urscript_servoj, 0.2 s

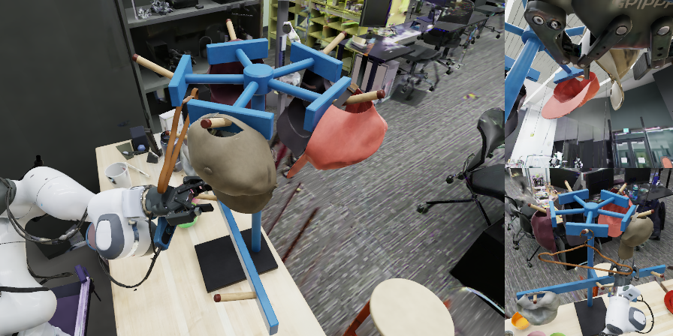R joints -92 -55 61 -130 -3 212 52, 621 -80 508, 86 -43 27, -45 -90 -1, 65. Camera 552 -579 1039, 23 71 -67, 95 -31 0
servoj([-1.5999, -0.9566, 1.0599, -2.2727, -0.0447, 3.6951, 0.9027])
rq_move(65)

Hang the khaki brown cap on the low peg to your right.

servoj([-1.7012, -1.0316, 1.0980, -2.2171, 0.0531, 3.6584, 0.9128])
rq_move(138)
